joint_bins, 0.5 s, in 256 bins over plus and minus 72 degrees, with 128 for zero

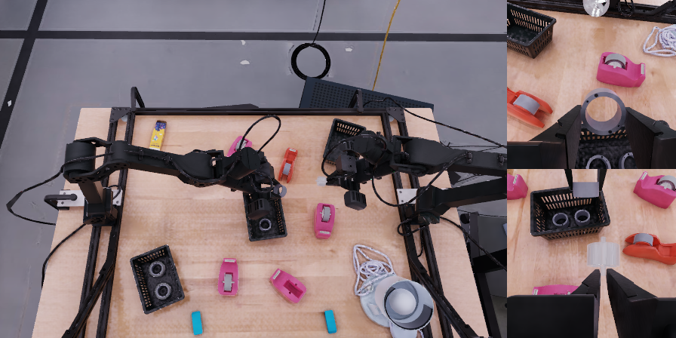R joints -14 62 48 -36 -9 -10, 49 -170 169, 2 65 -76, 100 -2 0, 3. L joints 6 102 66 -2 5 -2, 36 -29 140, -1 -78 -62, -99 -6 9, 34. Camera -302 61 1060, 40 -3 -92, -1 -100 3

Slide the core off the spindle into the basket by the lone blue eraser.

128 128 128 128 128 128 0 126 132 143 97 125 126 0
